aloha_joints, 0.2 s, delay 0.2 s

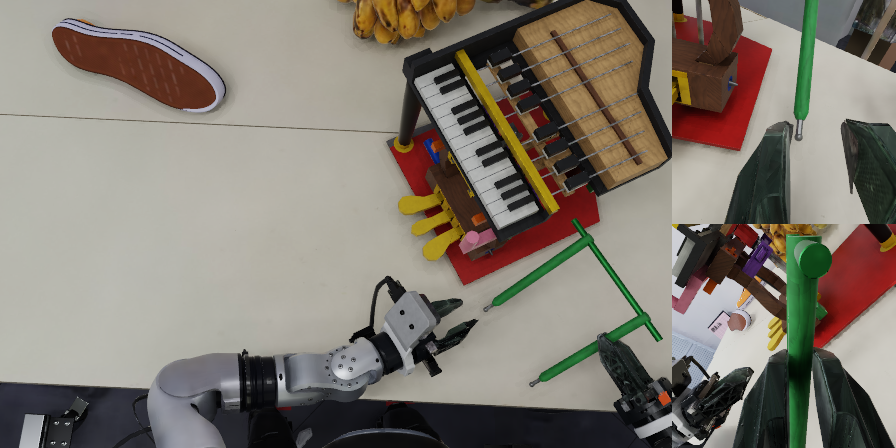R joints 24 -36 -52 -9 78 56 47, 197 -290 120, 90 42 -11, 20 -62 -76, 12. L joints -54 32 -81 -15 -65 -5 21, 241 -128 83, 43 -88 -18, -85 -46 24, 27. Camera 87 38 933, 31 0 -95, -2 -100 0
[-0.943, 0.563, -1.419, -0.254, -1.133, -0.085, 0.370, 0.33, 0.423, -0.628, -0.911, -0.150, 1.353, 0.973, 0.815, 0.14]

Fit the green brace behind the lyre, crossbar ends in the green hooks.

[-0.941, 0.559, -1.423, -0.259, -1.127, -0.086, 0.376, 0.33, 0.377, -0.582, -0.919, -0.137, 1.147, 0.712, 0.917, 0.00]
